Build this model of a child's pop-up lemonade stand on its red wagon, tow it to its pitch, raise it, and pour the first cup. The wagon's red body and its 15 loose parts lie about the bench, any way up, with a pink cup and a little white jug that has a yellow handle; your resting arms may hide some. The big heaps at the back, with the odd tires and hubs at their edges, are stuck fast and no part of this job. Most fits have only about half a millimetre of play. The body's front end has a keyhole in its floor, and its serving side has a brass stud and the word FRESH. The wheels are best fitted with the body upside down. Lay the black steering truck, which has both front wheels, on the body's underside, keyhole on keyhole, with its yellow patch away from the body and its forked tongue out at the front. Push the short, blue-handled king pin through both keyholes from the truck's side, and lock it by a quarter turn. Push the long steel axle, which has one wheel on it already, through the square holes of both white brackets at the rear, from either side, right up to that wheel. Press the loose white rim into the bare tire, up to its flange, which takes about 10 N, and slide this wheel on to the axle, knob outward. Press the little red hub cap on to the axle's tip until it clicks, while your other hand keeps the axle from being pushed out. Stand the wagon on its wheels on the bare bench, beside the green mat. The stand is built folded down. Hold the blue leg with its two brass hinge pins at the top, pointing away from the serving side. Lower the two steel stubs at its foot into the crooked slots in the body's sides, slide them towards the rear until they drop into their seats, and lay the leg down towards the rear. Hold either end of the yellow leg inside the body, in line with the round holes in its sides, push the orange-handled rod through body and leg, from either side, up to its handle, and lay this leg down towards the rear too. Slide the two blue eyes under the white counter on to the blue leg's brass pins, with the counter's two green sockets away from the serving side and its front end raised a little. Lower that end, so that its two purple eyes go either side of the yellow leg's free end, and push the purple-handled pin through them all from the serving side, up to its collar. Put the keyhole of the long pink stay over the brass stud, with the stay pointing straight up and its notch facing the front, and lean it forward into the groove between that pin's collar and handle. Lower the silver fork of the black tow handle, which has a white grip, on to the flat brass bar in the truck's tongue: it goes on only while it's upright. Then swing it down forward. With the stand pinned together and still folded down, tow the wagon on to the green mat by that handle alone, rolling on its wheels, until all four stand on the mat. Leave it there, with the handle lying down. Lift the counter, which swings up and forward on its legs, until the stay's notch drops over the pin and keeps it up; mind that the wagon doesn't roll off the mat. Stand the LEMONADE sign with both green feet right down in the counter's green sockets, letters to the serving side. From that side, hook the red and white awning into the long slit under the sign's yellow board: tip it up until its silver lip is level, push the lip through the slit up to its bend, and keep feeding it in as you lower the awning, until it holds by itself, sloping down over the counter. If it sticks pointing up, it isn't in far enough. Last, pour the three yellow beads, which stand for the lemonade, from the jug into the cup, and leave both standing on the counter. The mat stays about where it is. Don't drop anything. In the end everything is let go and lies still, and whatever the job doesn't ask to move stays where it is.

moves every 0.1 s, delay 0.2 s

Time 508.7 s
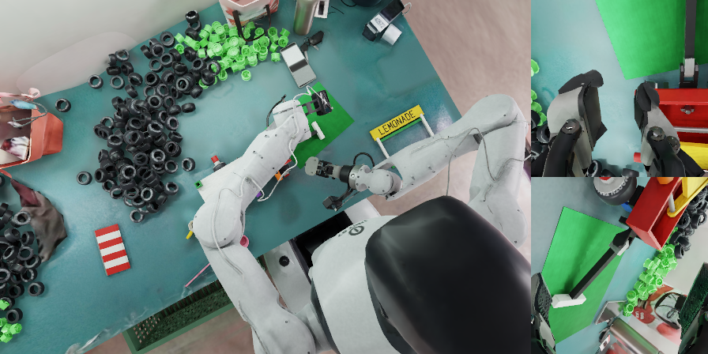C588 R537792269425563521437422507110e641710290 L516774308502596527533525409025e470699227

L469492480498500512500
L470500477496498511500
L483500487497499507500
L482503486498498506500e495485498
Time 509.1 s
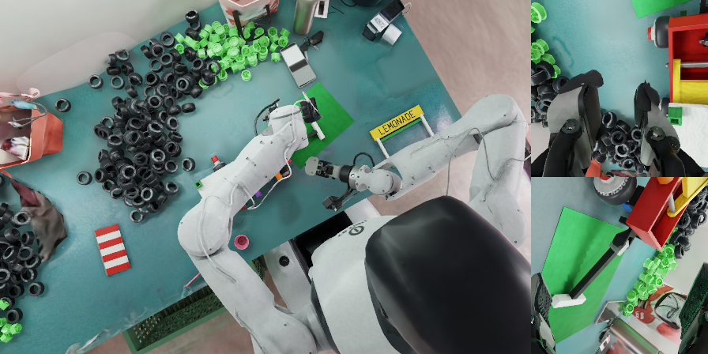C588 R537792269425563521437422507110e641710290 L503769300483596524527528408025e465692225

L476505480497497508500e492482497
L469505477497498510500
L480504485498499507500
L481503484498498506500
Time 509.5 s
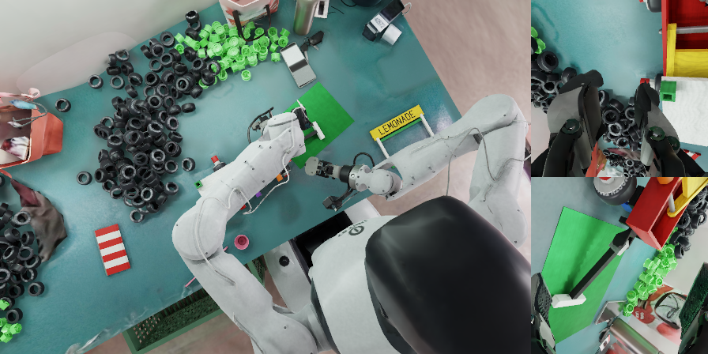C588 R537792269425563521437422507110e641710290 L493771293472594519528527408025e462688223

L476502479497497508500e496481498
L471503476497496509500e496478498
L479500485498498507500
L480500483498498507500
